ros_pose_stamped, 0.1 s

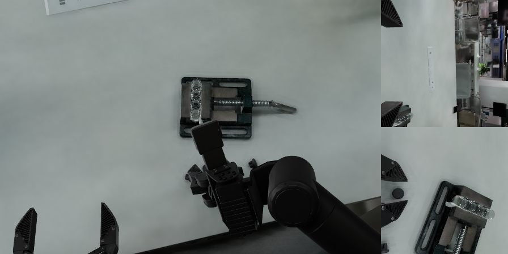R 420 -30 29, 48 7 -87, 15 -99 0, 31. L 371 216 227, 96 -15 -24, -15 -99 2, 108. Camera 158 66 1095, 31 -7 -95, -22 -97 0
right_pose: {position: {x: 0.4200, y: -0.0305, z: 0.0295}, orientation: {x: -0.965, y: -0.071, z: -0.250, w: 0.020}}
right_gripper: {position: 0.0314}
left_pose: {position: {x: 0.3710, y: 0.2165, z: 0.2266}, orientation: {x: 0.787, y: -0.056, z: 0.612, w: 0.054}}
left_gripper: {position: 0.1080}

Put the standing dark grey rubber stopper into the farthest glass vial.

right_pose: {position: {x: 0.4230, y: -0.0303, z: 0.0248}, orientation: {x: -0.965, y: -0.070, z: -0.250, w: 0.017}}
right_gripper: {position: 0.0291}
